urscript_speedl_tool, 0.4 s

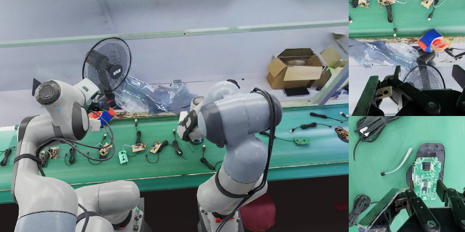R 101 1080 583, 1 100 0, 14 0 99, 42. L -355 709 523, -4 88 47, -100 -1 -6, 88. Camera 1113, -2 82 56, 100 3 0

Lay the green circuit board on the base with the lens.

speedl(in_tool([-0.001, 0.000, -0.001, 0.00, 0.00, 0.00]), a=5) # right
rq_move(247) # right
speedl(in_tool([0.000, 0.000, 0.000, 0.00, 0.00, 0.00]), a=5) # left
rq_move(0) # left
